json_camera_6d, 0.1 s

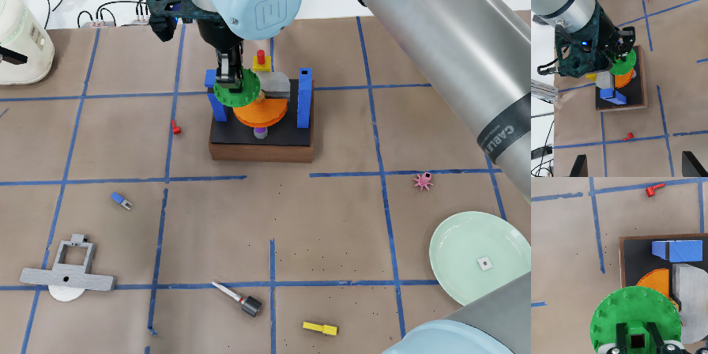R -49 -160 653, 5 42 91, 5 -91 42, 22. L -269 -172 438, 45 8 89, -5 100 -7, 81. Camera 802, -5 -42 -91
{"right": {"position": [-0.049, -0.160, 0.653], "rotation": [-0.997, -0.026, 0.069, 0.052, -0.908, 0.416], "gripper": 0.022}, "left": {"position": [-0.269, -0.172, 0.438], "rotation": [0.892, 0.008, -0.451, -0.045, 0.996, -0.071], "gripper": 0.081}}

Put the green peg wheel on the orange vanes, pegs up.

{"right": {"position": [-0.031, -0.187, 0.692], "rotation": [-0.997, -0.027, 0.070, 0.054, -0.907, 0.417], "gripper": 0.010}, "left": {"position": [-0.269, -0.172, 0.439], "rotation": [0.892, 0.008, -0.451, -0.044, 0.997, -0.069], "gripper": 0.081}}
